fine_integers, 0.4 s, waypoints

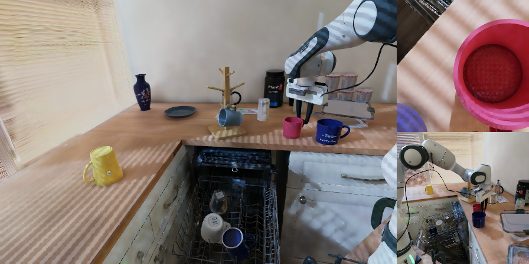R 526 -320 67, -1 -1 -100, 99 -11 0, 31. Camera -60 605 478, 79 -46 -40, -53 -85 -7
52573,-32034,6743,23353,20977,-148,3080

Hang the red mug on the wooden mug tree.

52758,-32030,7060,23372,20989,8,0
